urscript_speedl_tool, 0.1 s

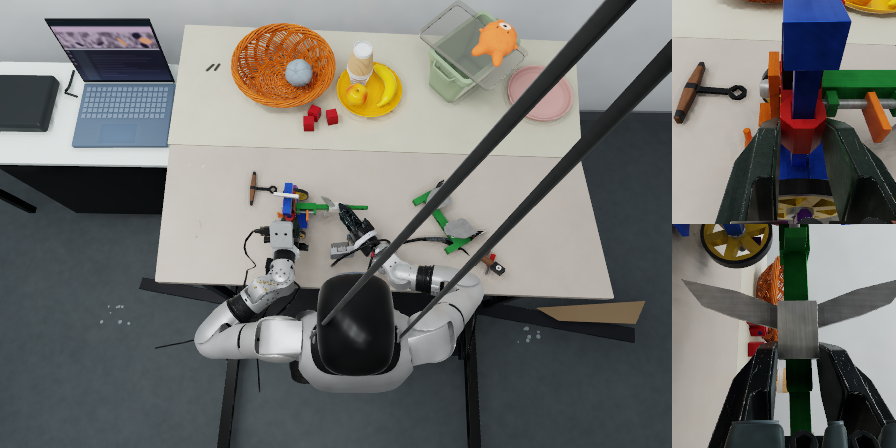R 20 959 351, -59 0 81, 2 -100 1, 22. L -104 963 325, 5 35 94, 100 -5 -4, 22. Camera 1046, 1 95 31, 100 -1 0

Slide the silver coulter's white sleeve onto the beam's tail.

speedl(in_tool([0.022, -0.002, 0.021, 0.00, 0.00, 0.00]), a=5) # right
rq_move(255) # right
speedl(in_tool([0.000, 0.000, 0.000, 0.00, 0.00, 0.00]), a=5) # left
rq_move(255) # left
